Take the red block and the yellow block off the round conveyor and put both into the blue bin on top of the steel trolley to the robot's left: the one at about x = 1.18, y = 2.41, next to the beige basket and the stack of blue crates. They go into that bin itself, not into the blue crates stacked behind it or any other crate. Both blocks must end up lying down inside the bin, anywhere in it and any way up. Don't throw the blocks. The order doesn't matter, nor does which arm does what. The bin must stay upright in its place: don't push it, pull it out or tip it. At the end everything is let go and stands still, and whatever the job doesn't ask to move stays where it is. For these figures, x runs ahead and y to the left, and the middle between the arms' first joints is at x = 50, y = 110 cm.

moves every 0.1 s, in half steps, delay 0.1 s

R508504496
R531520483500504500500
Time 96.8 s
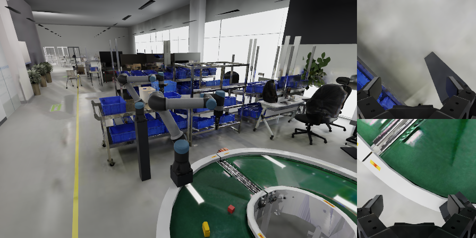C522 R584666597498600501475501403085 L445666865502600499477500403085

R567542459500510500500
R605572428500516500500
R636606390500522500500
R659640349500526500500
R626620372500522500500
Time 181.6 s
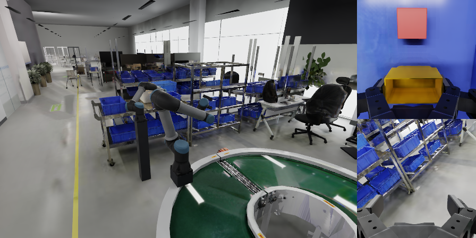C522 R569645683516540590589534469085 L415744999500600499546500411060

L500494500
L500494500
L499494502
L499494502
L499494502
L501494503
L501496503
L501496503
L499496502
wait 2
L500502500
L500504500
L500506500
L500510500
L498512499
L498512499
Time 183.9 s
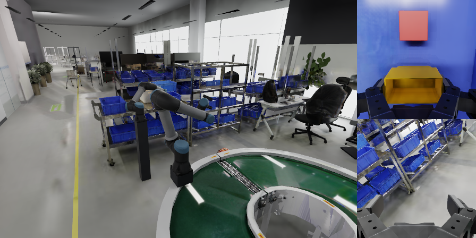C522 R569645683516540590589534469085 L416744999500600501546501411060

L497522495
L497522495
L497524495
L497524495
L497524495
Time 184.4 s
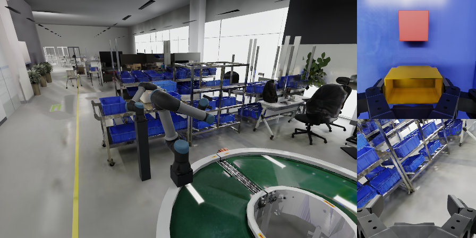C522 R569645683516540590589534469085 L416745999500600501546501411060

L497520495
L497518495
L497516495
L500500500
L500500500500500500490
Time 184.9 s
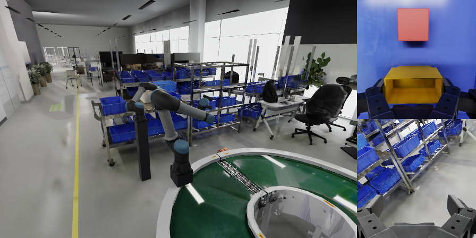C522 R569645683516540590589534469085 L416746999500600501546501411060

L500498500
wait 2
L499500497500500500521
L499500497500500500521
L499500497500500500521
L500500500500500500521
L500500500500500500519
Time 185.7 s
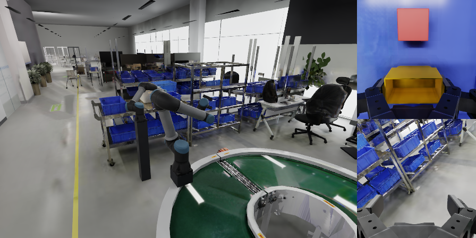C522 R569645683516540590589534469085 L416746999500600501546501411076

L500498500
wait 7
L500472500
L500446500
L500402500
L500366500
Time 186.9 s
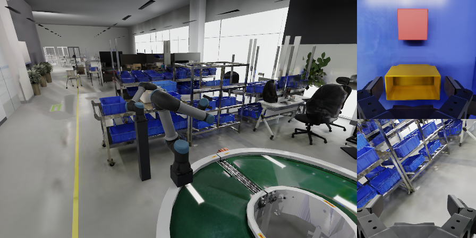C522 R569645683516540590589534469085 L416742999500600501546501411081

L499338502
L499322502
L499360502
L500356500
L500352500
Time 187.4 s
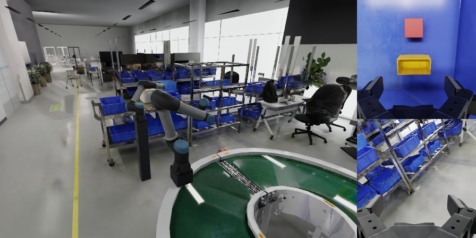C522 R569645683516540590589534469085 L416720999500600501546500411081

L500336500
L500322500
L500360500
L500402500
L500442500
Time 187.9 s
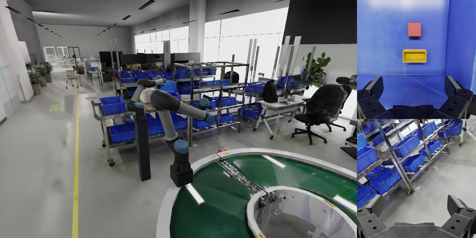C522 R569645683516540590589534469085 L416698999500600501546500411081

L500470500
L500486500
hold
L499506502
L499510502
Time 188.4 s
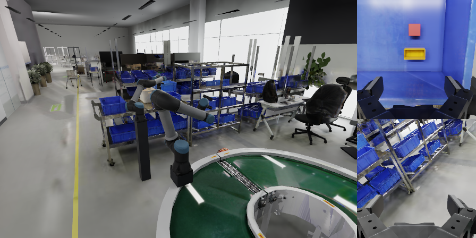C522 R569645683516540590589534469085 L416693999500600501546501411081

L499510502
L500510500
L500510500
L500510500
L500506500
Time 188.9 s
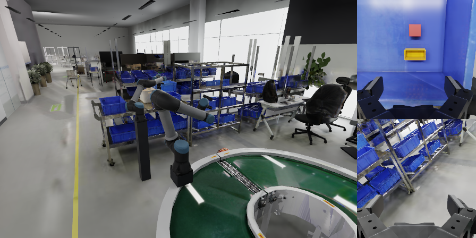C522 R569645683516540590589534469085 L416693999500600501546501411081

hold
hold
hold
hold
hold
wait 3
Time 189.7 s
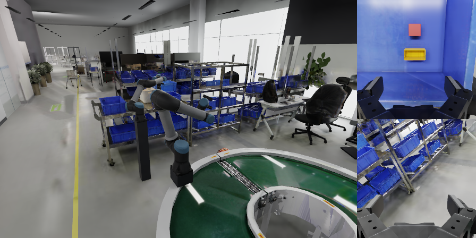C522 R569645683516540590589534469085 L416694999500600501546501411081

hold
hold
hold
hold
hold
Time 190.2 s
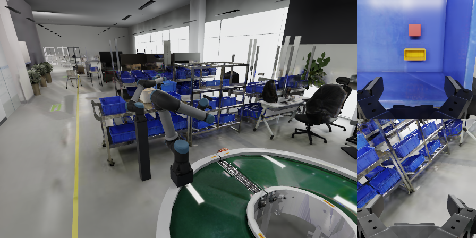C522 R569645683516540590589534469085 L416694999500600501546501411081

done
